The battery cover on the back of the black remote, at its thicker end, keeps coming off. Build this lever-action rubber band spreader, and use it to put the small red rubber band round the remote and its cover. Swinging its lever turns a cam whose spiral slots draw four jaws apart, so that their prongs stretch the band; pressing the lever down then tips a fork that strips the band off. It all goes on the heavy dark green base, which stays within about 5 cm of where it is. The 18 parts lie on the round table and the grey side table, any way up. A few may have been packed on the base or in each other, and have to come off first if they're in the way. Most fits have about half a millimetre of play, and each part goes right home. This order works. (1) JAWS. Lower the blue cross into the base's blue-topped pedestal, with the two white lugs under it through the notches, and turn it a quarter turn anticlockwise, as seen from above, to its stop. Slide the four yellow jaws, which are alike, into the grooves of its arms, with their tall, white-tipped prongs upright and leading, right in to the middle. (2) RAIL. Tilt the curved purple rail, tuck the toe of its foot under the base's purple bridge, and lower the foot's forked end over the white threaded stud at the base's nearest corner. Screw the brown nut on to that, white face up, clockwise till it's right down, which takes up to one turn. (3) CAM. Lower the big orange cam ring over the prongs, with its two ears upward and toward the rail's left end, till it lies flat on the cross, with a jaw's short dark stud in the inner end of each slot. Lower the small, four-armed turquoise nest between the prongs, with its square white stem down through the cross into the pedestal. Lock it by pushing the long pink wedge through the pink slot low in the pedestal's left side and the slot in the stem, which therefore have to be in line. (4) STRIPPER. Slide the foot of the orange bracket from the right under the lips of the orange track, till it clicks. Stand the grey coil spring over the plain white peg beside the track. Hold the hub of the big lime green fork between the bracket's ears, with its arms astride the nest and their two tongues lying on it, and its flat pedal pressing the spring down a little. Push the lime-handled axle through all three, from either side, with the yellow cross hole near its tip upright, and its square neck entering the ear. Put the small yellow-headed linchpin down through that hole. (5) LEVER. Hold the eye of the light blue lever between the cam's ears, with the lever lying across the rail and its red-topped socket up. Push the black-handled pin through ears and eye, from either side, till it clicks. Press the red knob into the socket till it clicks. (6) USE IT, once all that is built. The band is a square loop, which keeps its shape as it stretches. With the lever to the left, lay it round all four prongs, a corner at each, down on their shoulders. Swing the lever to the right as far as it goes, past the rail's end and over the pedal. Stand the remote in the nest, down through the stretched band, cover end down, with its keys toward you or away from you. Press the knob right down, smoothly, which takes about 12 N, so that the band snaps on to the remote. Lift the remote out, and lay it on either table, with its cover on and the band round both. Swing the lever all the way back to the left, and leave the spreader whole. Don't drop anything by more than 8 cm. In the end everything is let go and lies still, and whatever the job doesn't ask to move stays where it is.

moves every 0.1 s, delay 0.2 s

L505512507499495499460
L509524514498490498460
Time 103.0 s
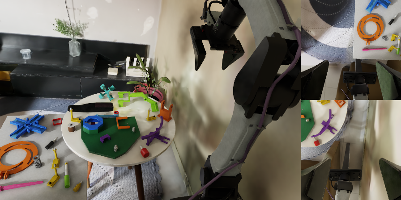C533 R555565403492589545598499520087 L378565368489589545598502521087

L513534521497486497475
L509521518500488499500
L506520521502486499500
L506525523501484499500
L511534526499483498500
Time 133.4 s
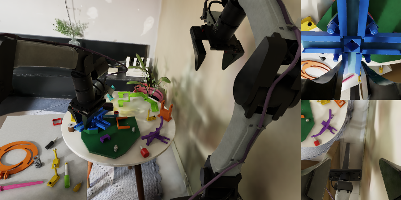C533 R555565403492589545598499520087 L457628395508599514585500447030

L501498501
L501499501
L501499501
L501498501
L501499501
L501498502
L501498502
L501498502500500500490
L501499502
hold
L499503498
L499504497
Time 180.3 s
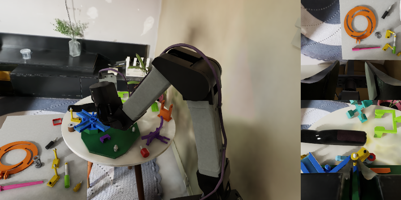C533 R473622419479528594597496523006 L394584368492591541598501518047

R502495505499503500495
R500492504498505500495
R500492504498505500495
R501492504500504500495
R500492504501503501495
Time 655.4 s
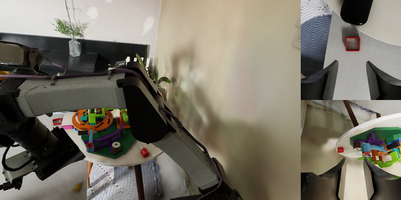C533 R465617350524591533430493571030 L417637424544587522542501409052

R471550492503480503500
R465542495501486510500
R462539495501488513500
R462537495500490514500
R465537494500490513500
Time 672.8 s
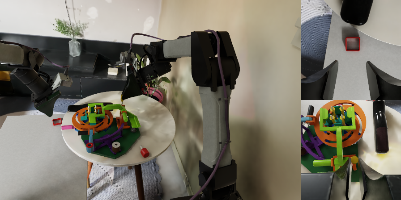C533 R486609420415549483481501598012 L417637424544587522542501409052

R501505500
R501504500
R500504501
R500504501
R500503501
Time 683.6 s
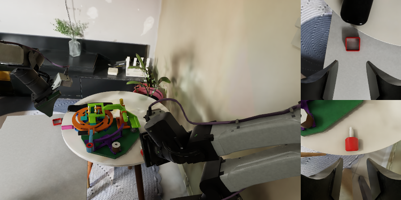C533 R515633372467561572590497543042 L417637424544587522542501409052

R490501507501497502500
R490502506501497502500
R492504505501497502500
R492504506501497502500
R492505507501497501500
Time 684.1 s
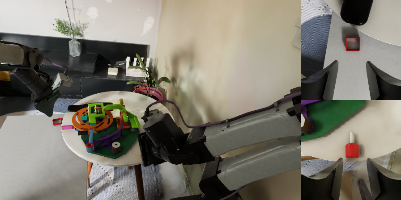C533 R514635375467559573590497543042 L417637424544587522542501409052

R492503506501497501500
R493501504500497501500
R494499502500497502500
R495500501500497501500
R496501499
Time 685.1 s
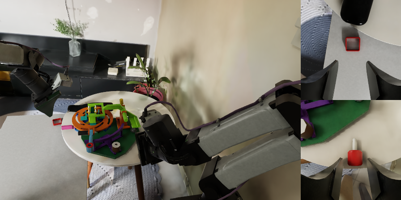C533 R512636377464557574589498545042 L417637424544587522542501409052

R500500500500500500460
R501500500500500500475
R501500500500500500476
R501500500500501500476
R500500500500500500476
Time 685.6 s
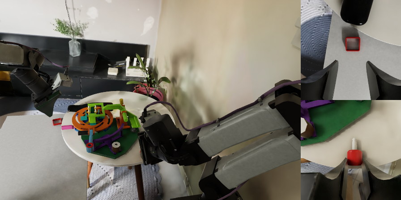C533 R511637377464557573589498546024 L417637424544587522542501409052

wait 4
R499483499499501500490
R498466498497501500490
R490453496491505502490
R484450494484509504490
R487462489477512502490
R491472485473514500490
R492475482471515500490
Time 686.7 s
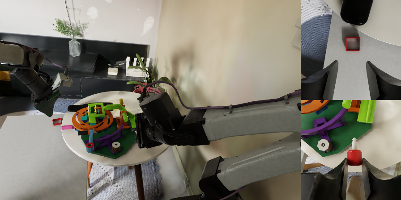C533 R505620379462557573591507542024 L417637424544587522542501409052

R491473482471516501490
R491470482471517502490
R492469482472517503490
R495477482472517503490
R498486482471517502490
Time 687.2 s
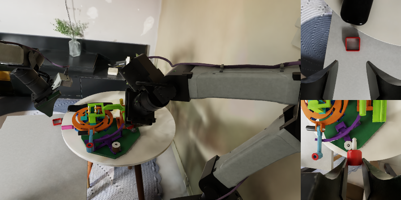C533 R496605377468574559595523523024 L417637424544587522542501409052

R500496483471517502490
R500500484471517502490
R499502483471516504490
R497500484472516505490
R494499484472516505490
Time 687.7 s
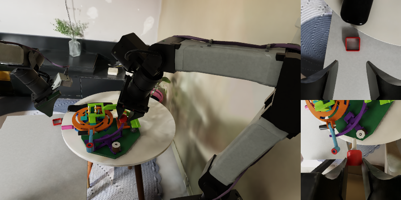C533 R492599375472587542595532496024 L417637424544587522542501409052

R491498484472516505490
R488497484472516506490
R487497483472516506490
R486496483472516506490
R484495483471516506490
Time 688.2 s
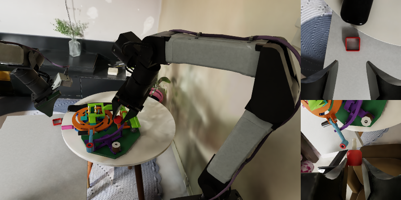C533 R488601374470593522588536469024 L417637424544587522542501409052

R484495484471516505490
R484494484471517505490
R483494484471517505490
R483493484471517506490
R482493485470517506490
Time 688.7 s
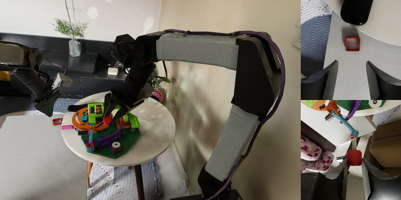C533 R481601371463593503577532445024 L417637424544587522542501409052

R481492486470517506490
R481493486470516506490
R479493487470516507490
R479493488471517507490
R480496488471516506490
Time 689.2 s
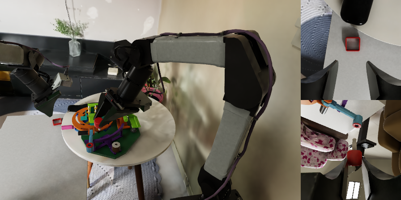C533 R475601368455588484562519424024 L417637424544587522542501409052

R486497490476512504490
R490498492482508502490
R495498493487505501490
R498503494490503500490
R500507493491502499490
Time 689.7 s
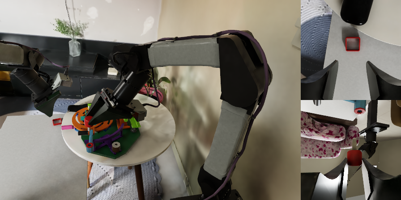C533 R470599367445579475550507413024 L417637424544587522542501409052

R500509494492502499490
R500510494492501499490
R500510494492501499490
R500510495493501499490
R500507495493501499490
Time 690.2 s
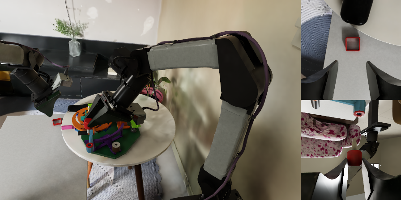C533 R469602367444579474548506413024 L417637424544587522542501409052

R500505495493501499490
R500503495493501499490
R501503494492501498490
R501503494492501498490
R501503494492501498490
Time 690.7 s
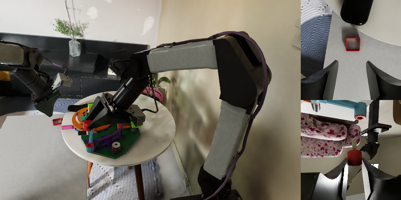C533 R469603367443578474548506413024 L417637424544587522542501409052

R502502494493501498490
R502501495495501498490
R502500496497500499490
R502501497
R503501497
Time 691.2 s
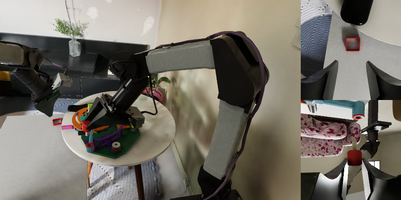C533 R468603366443577471547502412024 L417637424544587522542501409052

R503502498
R502501499
hold
hold
hold
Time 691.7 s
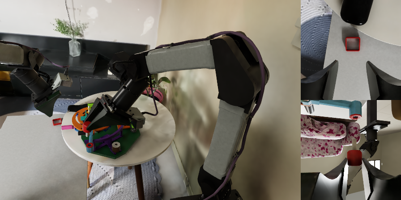C533 R469603365443577470548500412024 L417637424544587522542501409052

hold
R500505500
R499508499501499499490
R499510499
R498510500503499499490
R498510501504499500490
R497510502505499500490
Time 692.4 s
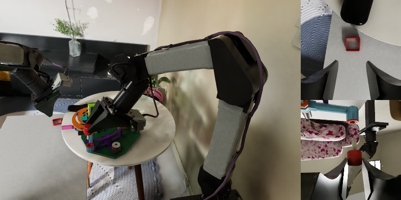C533 R470605365445577468547498412024 L417637424544587522542501409052

R497509503505499500490
R496506504505499500490
R496504505506499501490
R496503505506499501490
R496502505506499501490
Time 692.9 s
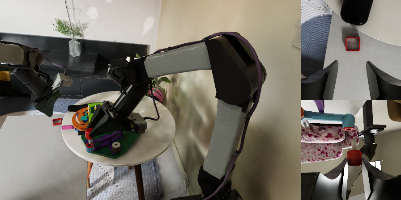C533 R471608364447578467547495412024 L417637424544587522542501409052

R496502505506499501490
R496502504505499501490
R497501502504499501490
R498501500
hold
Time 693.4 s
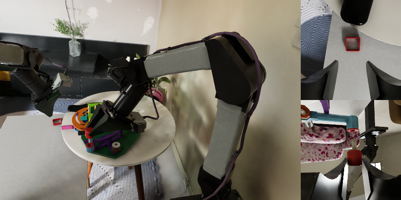C533 R470609365447579469547498412024 L417637424544587522542501409052

hold
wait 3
R500502500500500499490
R499504500501501497490
R499506500501501496490
R499508501501502495490
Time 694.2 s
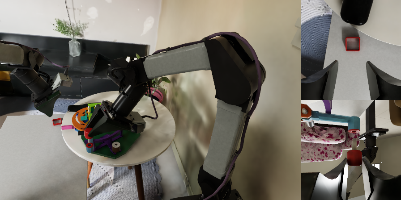C533 R470609365447579471548500412024 L417637424544587522542501409052

R500506502501502496490
R500503503500502497490
R500500503499502498490
R499500502
R499499502
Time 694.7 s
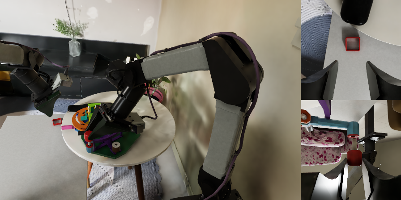C533 R470611365450582472549500413024 L417637424544587522542501409052

R499498503
R498497503
R498497503
R498497503
R499497501
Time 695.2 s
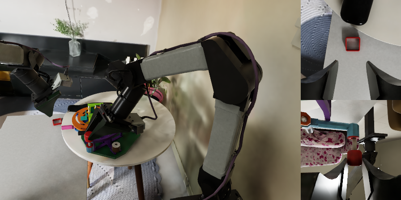C533 R470612365450582472549500413024 L417637424544587522542501409052

hold
hold
hold
R502500500
R502500499
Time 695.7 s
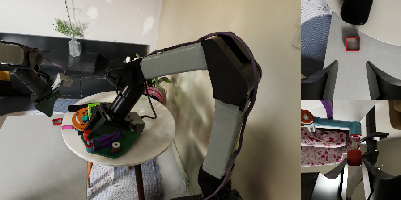C533 R469611366450582472547500412024 L417637424544587522542501409052

R503501499
R504501499
R503502499
R503503499
R503504498
R503505499
R503508499
R503510498
R503512498
R503514498
R502512499
R501510500
R501509500
R502509500
R502509500
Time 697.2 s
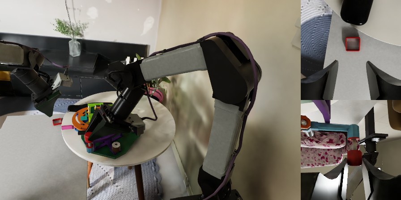C533 R470613365451582472547498412024 L417637424544587522542501409052

R501507500
R500504499
R501502499
hold
hold
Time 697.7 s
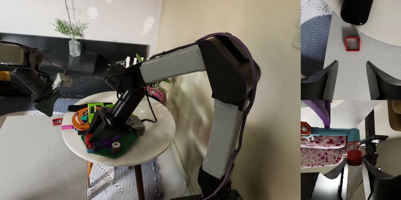C533 R470615365450582472547499412024 L417637424544587522542501409052

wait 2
R500501499502500501490
R500501499503500501490
R500501499505500502490
R499499500506500502490
R500500500507500502490
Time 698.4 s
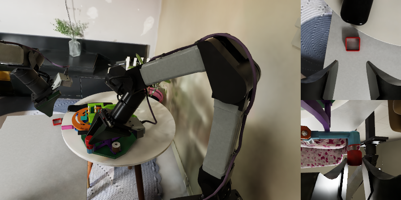C533 R470616365450582473547499412024 L417637424544587522542501409052

R499500500507501501490
R500501500506501501490
R500502501505501500490
R500502501504501500490
R500502501503501499490
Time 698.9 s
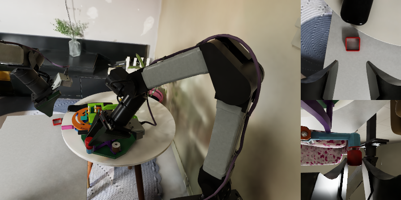C533 R470617365448582476548505412024 L417637424544587522542501409052

R501504501
R501506500
R501507500
R502509501
R503508501
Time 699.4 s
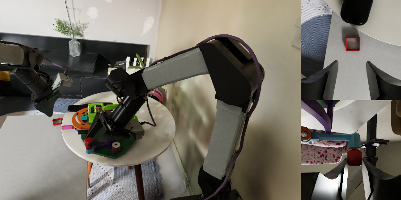C533 R469618365447582477548506413024 L417637424544587522542501409052

R503508500501501498490
R503508501501501497490
R504508501501502497490
R504508501501502497490
R504508501501502497490
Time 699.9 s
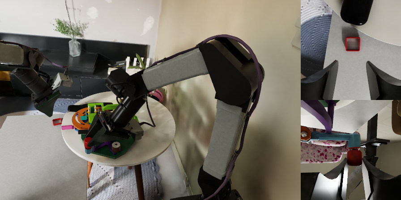C533 R469618365446581477548507413024 L417637424544587522542501409052

R504508501501501496490
R504508501501501496490
R504508501501501496490
R503508501501502496490
R503508501501502496490
R503508501501501496490
R503507501501501496490
R503507501501501497490
R503507502501501497490
R503507502501501497490
R503507501501501497490
R503507501501501497490
R503507501501501497490
R503509502501501497490
R503511502501501497490
R504512502501501497490
R504514502501501496490
R505516502501502496490
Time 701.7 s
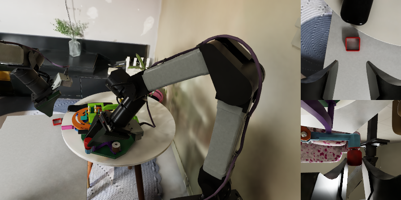C533 R469618365446581477548508413024 L417637424544587522542501409052

R506517502501502496490
R506517502500502495490
R506517503501502495490
R506516503500502494490
R506516503500502494490
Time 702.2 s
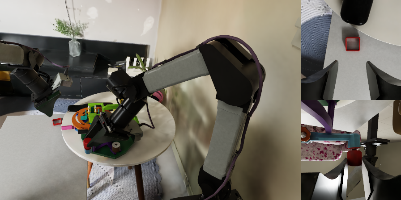C533 R468618364444580477548509413024 L417637424544587522542501409052

R506516503500502494490
R506516503500502494490
R506516503500502494490
R506516503500502494490
R506516503500502494490
R506516503500502494490
R506516503500502494490
R506516503500502494490
R506516503500502494490
R507518504501502493490
R508520504501502492490
R508522504501502491490
R509524505501502490490
R509524505501502490490
R509524505501502490490
R509524505501502490490
R509524505501503490490
R507519504500502491490
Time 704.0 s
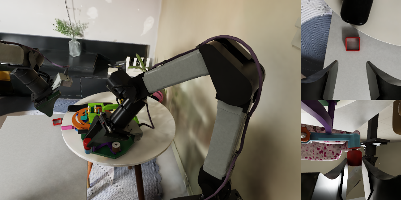C533 R468618364444580477549510413024 L417637424544587522542501409052

R506514504499502491490
R504510503498502492490
R503506502497501493490
R502502502496501494490
R501499501496501495490
R502499501496501495490
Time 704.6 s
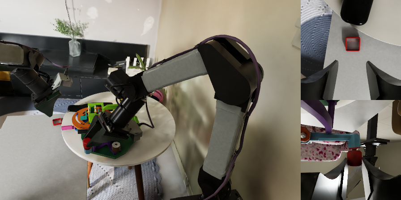C533 R468618364445580477549509413024 L417637424544587522542501409052

R502500501497501496490
R502500501497501497490
R502500501498501497490
R502500500497501497490
R502500501497501497490
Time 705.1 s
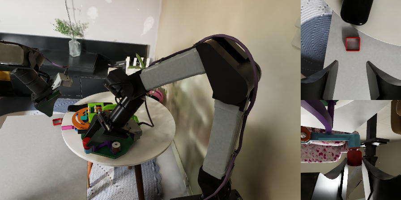C533 R468618364446581475549506413024 L417637424544587522542501409052

R502500500498501497490
R502500500
R502500499
hold
hold
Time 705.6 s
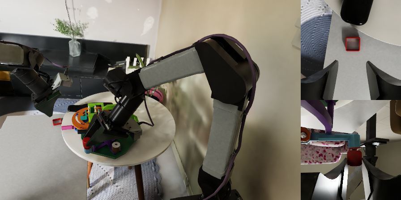C533 R468618365448581475549505413024 L417637424544587522542501409052

hold
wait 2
R501500499499500500518
R501500499499500500518
R501500499499500500516
R496494500501499504500
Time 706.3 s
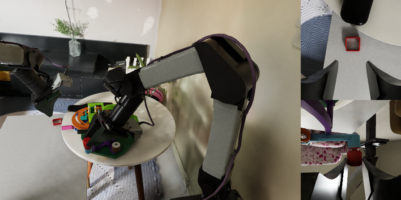C533 R469619364450583474549502413032 L417637424544587522542501409052

R493491501501499506500
R493491501502499506500
R493492501502499506500
R494492501501499505500
R495492500501499505500
R496493500501499504500
R497494499501499503500
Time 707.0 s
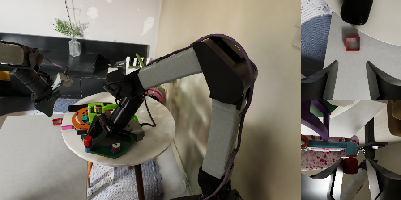C533 R470620364452584474548500412041 L417637424544587522542501409052

R498495499
R499496500
R500498500
hold
hold
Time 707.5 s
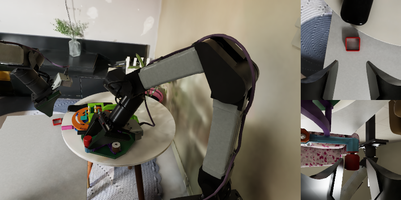C533 R469619364449582474549502413041 L417637424544587522542501409052

R507488506
R513476513
R510456512505495498500
R505441508508491494500
R502456498511485490500
R505481492512482484500
R510508487511481478500
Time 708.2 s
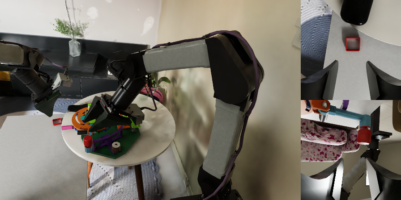C533 R468603370447582478551510414041 L417637424544587522542501409052

R510520491512480475500
R510521495513480475500
R511517497515479476500
R512514498515479477500
R514514498515478477500
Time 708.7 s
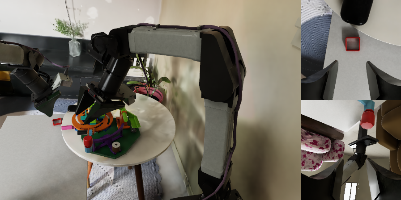C533 R465598368463591482570515431041 L417637424544587522542501409052

R516515498514478477500
R518514499514477476500
R518521500512481478500
R518527502510485481500
R519531502507489483500
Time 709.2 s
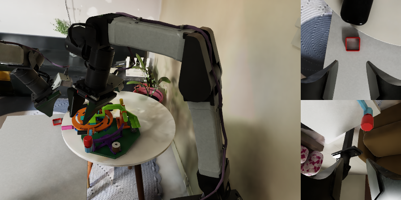C533 R463597366481598491587513453041 L417637424544587522542501409052

R516530503506492485500
R514530503505493486500
R511529503504493487500
R509528504504494488500
R508528504504494489500
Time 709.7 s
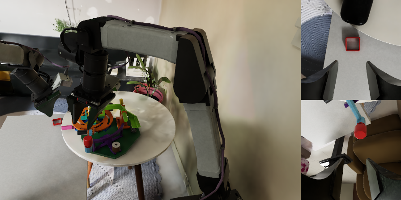C533 R466601365490599495593507463041 L417637424544587522542501409052

R507528504505494489500
R506525504505495490500
R505522505504496491500
R506519505503497492500
R506518505503497492500
